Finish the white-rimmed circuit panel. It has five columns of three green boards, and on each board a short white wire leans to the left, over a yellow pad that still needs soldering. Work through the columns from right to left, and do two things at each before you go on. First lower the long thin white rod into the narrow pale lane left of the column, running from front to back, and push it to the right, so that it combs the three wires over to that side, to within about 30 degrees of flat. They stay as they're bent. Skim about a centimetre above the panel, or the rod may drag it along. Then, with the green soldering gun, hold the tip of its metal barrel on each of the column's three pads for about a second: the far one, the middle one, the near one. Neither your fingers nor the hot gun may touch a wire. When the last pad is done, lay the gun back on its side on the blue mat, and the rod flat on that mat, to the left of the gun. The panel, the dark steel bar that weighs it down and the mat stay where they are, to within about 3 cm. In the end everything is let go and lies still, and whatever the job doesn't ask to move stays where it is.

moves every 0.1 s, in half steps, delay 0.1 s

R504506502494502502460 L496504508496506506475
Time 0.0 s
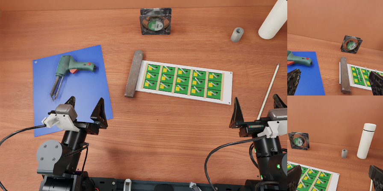C568 R564635300497500600600492503094 L450641303517508598596478485094

R510512503490504503460 L491508518493512512475
R516516507482508505467 L489516529487524521488
R522512507480512509485 L498514534485538527500
R526502507481514511493 L506504536488548531500
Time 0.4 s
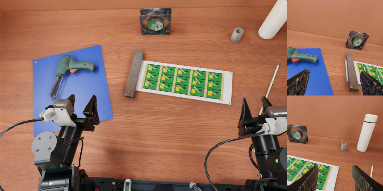C568 R565641301498511599600493503044 L445646307516517597597482487070

R530490506485516511500 L512488537494554534500
R532490508485518511500 L510482540498556536500
R533494510484518509500 L504478542500554538500
R533494510482518509500 L498478544502552538500
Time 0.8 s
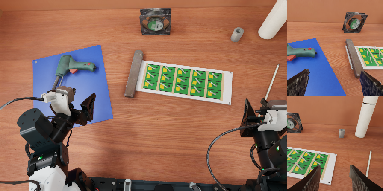C568 R568646302503526596600497497041 L443651313533534588595489469070

R533494510482518509500 L492480546504552538500
R533492512484518509500 L486484549504550540500
R533492512484518509500 L483482553508548540500
R535494512484518509500 L479482555508548542500
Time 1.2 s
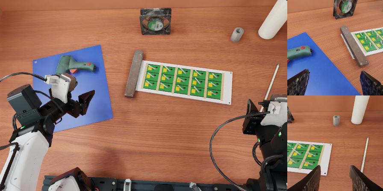C568 R573652303509544589599501489041 L441655319548551572584497446070

R533492514484518509500 L475486555508546540500
R533492516484518509500 L473490557508546540500
R533494516484518507500 L471494558506544540500
R535494516484518507500 L471500560504544540500
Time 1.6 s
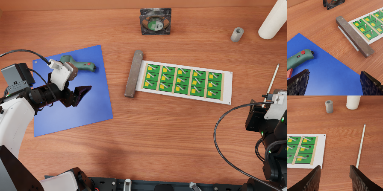C568 R576656304512556582599503483041 L438656325553562558573502431070

R535494516484518507500 L469502560504544540500
R535492518484518507500 L471506560502544540500
R533494520484518507500 L473508559500544540500
R535494520484518505500 L473510559500544538500
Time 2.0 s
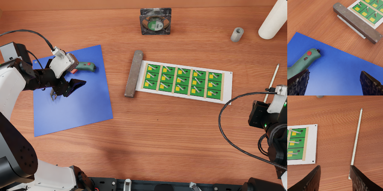C568 R580661305515570570597504476041 L433658332552574542557507418070

R535494522484518505500 L471512560498544538500
R537496522484520505500 L471514558496544536500
R537498522484520505500 L471516560496544536500
R537500520482520505500 L471518558494542536500
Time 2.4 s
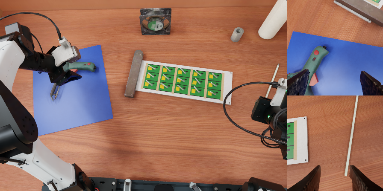C568 R583665306516580557595504468041 L429660339547585526537508407070

R537500522482518503500 L471520558494542536500
R529490521492514500500 L478514541497530526500
R529488521494514500500 L480514539497528524500
R529490519494514500500 L482512533495526520500
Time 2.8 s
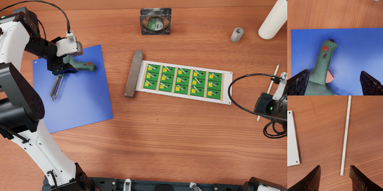C568 R586669307516588545593503462041 L425663346537592512518506402070

R529492521492514500500 L482512541497526520500
R523490517498510498500 L489512529499520514500
R523486519500510498500 L491510526499518512500
R523486517498510498500 L493508524499516512500
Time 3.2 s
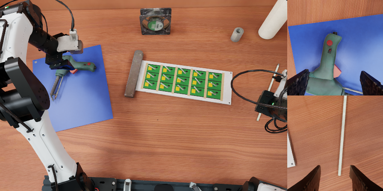C568 R588671307516591538591502459041 L422664349529596505507503400070

R525488519498510498500 L493510528499516512500
R523490517498510498500 L495514524497516510500
R523490517498510498500 L495514524497516510500
R523488517498510498500 L495512524497516510500
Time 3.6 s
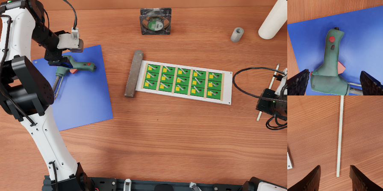C568 R590672308515593533590500456041 L420665352524597500501500400070

R521486517500508498500 L499510520498512508500
R519484515504508498500 L501508516502508504500
R517482515506506496500 L503506510
R515482513506506496500 L505504510
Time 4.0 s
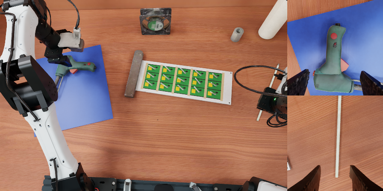C568 R590673308515594531589500455041 L419665353521598498497499400070

R515482513506506496500 L504504508
R515482513506506496500 L504504508
R513484513504504498500 L504504508
R508490508 L504504506
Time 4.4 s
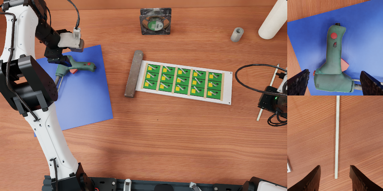C568 R592672309517593532589500454041 L419666354520598498496499400070

R504496504 L504504504
L502502504
hold
hold
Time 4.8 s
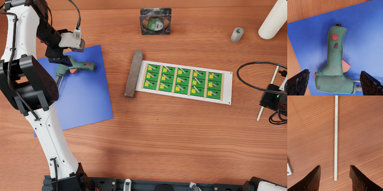C568 R592671310517593532588500453041 L420666354520598498495499400070

hold
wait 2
R507514516504500498500 L504510500
R516528529508500496500 L506520500
R522540537510500493500 L512536497
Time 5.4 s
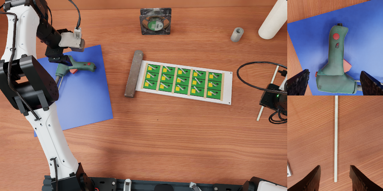C568 R593671312518592534588500453041 L419667355520598499495500400070

R522550529506500496500 L518546491
R515556519502500496500 L517544489496500498500
R510558509498498498500 L515538489
R506556502 L513532489
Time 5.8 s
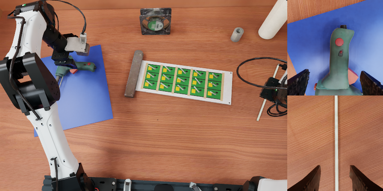C568 R598676321521589541588501452041 L421675356520598499494500400070

R504554496 L511526489
R497542490494496500500 L509514490
R493536486496496500500 L507512490
R493530484 L508512492
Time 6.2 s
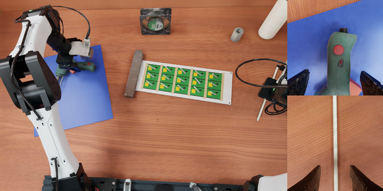C568 R600682323522589541587501451041 L423680355520598498493500400070

R491532480494496500500 L507514490
R491532478492496500500 L509514490
R491530480494496500500 L507512490
R491528480494496500500 L507512490
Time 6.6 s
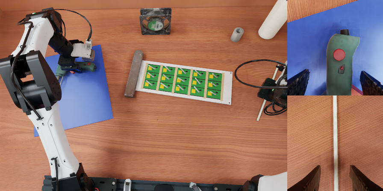C568 R600683323522588541587501451041 L423683356520598498492500400070

R491526478494496500500 L507512490
R491526478494496500500 L505506490
R491526480494496500500 L505502490
R491526480494496500500 L503502490
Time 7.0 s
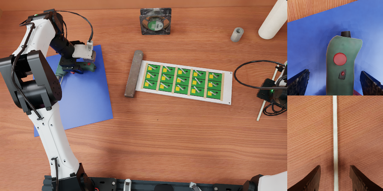C568 R600684323522588541587501451041 L424684356520598499492500400070

R491522480494496500500 L503500490
R491520480494496500500 L503500490
R491520480494496500500 L503500490
R491520480494496500500 L504496494
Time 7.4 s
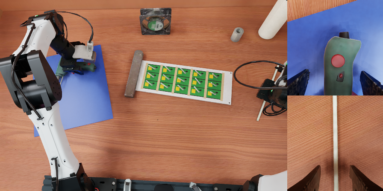C568 R600685323522589541587501451041 L424685355521598497493499400070

R493516484 L502492500
R496508492 L500488502
R496506494 L500488502
R496506494 L500488502
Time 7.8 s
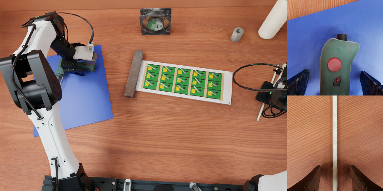C568 R599687321522589540588500452041 L424686354521598497495498400070

R496506494 L500490502
R496506494 L500490504
R496506494 L500492502
R496506494 L498494502
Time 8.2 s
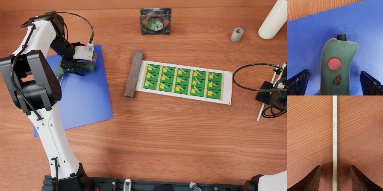C568 R599687322522589540588500452041 L424685354521598497495498400070

R496506494
R496506494
R496506494
R496506494498500500460 L500500500500502500460
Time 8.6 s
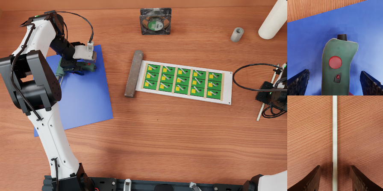C568 R599687322522589540588500452041 L424684354521598498495499400070

R496506494498500500460 L498500500500502500460
R496506492498500500485 L498500500500502500460
R498506492 L498500500500502500466
R498506492 L498500500500500500467
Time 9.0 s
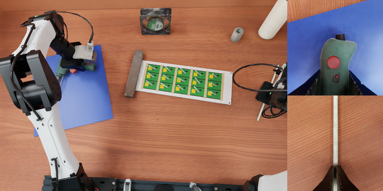C568 R599687322522589540588500452005 L424684354521598498495499400033

R498506492 L498500502500500500467
R498506492
R498506492
R498506492
R498506492
R498506492
R498506492
R498506492
R498506492
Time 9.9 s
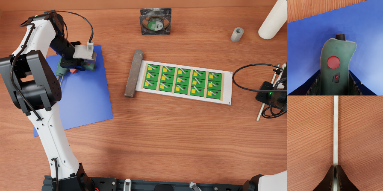C568 R599687322522589541588500452005 L424684355521598498495499400033

R498506492
R498506492 L500504498
R498506492 L500504498
R498506492 L500504498
R498506492 L500504498
R498506492 L500504498
R498506494 L500504498
R498506492 L500504498
R498506492 L502504498
R498506492 L502504498
R498506494 L500504498
R498506492 L500504498
R498506492 L500504498
R498506492
R498506492
R498506492
R498506494
R498506492
R502462508506500498496 L499454512508500504490
R507418522516500493496 L495408526518500505490
R507392524518500491496 L495380526522500505490
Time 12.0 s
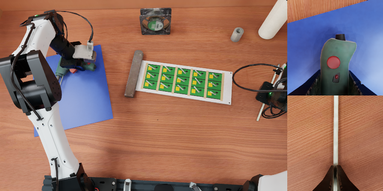C568 R599686321521589540588500452005 L424683354521598497495499400033

R510372532523500489496 L497362526526500505490
R492374532524496491496 L512374507526502503490
R473384529524494493496 L526392499528502499490
R453416520518490497496 L552406489536504494490
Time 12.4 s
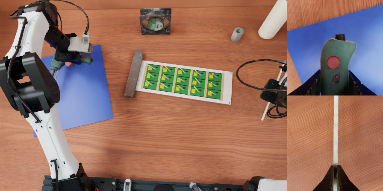C568 R597674319523588542589500453005 L425669356520598505495506400033

R443442513514490499496 L575422484542504490490
R440464503510492503496 L589422481545506486490
R435478491506494506496 L593418477545504484490
R456482492504498504496 L565430485531500486490
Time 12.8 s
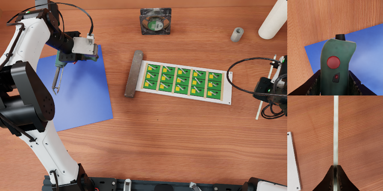C568 R588670319519587545592501460005 L434663354524594524491526404033

R448476497506498504496 L555436483527498487490
R436468499508496506496 L552440489529498486490
R420466496508492506496 L557438483531500486490
R416464496510492507496 L565428485533500486490
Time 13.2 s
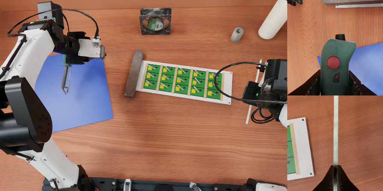C568 R578671316514589544594501466005 L442658353529588537492541409033

R416464496510492507496 L565424485535500486490
R418464496508494508496 L563430485533500486490
R424460502510496507496 L569430480537500484490
R430452510514498509496 L575430480541502484490
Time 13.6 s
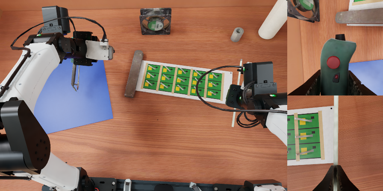C568 R562669314507589544597504476005 L453650352535577554492559420033

R455450516516502507496 L557442479529500486490
R455444520516502509496 L559442479531500484490
R445438525518500509496 L561440483537498484490
R425446522514496509496 L569440478541500484490
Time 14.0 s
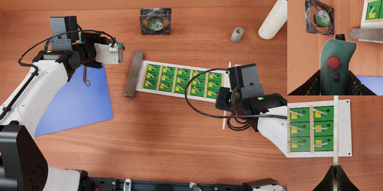C568 R555669313505589545598505479005 L462644351540565565494572431033

R415458518510494509496 L567442477539500484490
R427470514507496510496 L547452482531496486490
R452504506504500506496 L547456482531494486490
R472528501502504504496 L551454483537494486490
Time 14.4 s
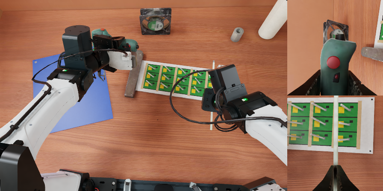C568 R544668312500589545599508486005 L474639349547548574497585447033

R484526501504504504496 L539458484529494488490
R496538494 L541466486527494489490
R496536504504504504496 L548468492531492486490
R496534506 L556460489535494486490
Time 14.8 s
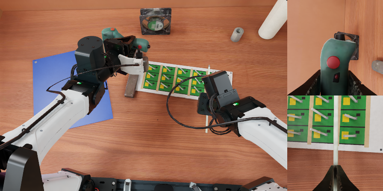C568 R542675311499589545599508486005 L483635348550531581501593463033

R498526502 L549472487529494488490
R498514506 L536480490524492491490
R496502508504504504496 L514486497514490493490
R496500508504504502496 L510484497514490493490
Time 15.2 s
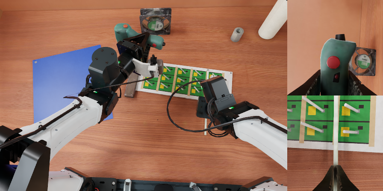C568 R542681311499590544599508486005 L494630346554514583506598480033

R497498510504504504496 L508478498516490493490
R497498510504504504496 L514478495516492493490
R496498508504504504496 L512484493512494493490
R496496508504504504496 L506486496512494495490
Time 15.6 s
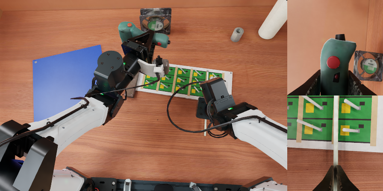C568 R542682310499590544599508486005 L498628346554506584509599487033

R497496510504504504496 L506486496512494495490
R495494510504502504496 L506484496512494495490
R497496510504502504496 L508484494512494495490
R497494510504502504496 L504484494510494497490
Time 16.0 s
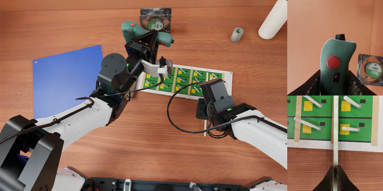C568 R542683310499590544599508486005 L500626346554501584511599492033

R497492510504504504496 L498488494508494498490
R495490510504504504496 L492488496506494498490
R495488512504504504496 L492490496506494498490
R495488512504502504496 L492490496506494500490
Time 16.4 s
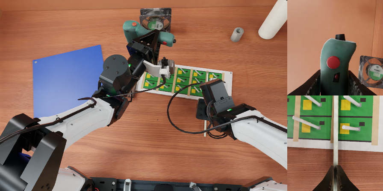C568 R543684310499590544599508486005 L501626346554500584511599493033

R495488512506502504496 L492490496506494500490
R495488512506502504496 L494492496
R497490510 L496490498
R498492506 L498490498
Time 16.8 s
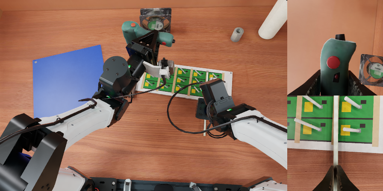C568 R542684311499589545599508486005 L500626345552499585511599495033

R498492506 L500490498
R498492506 L500492498
R498492506 L500492498
R498492504 L500494498
